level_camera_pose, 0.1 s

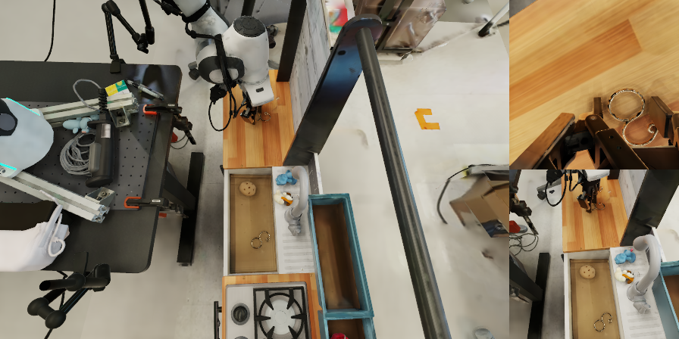R 3 728 459, 5 100 -3, 44 1 90, 51. Camera 849, 0 94 33, 100 0 0
R501682365505600497544501590051

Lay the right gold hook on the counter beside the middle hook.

R500680365504600497544501590050
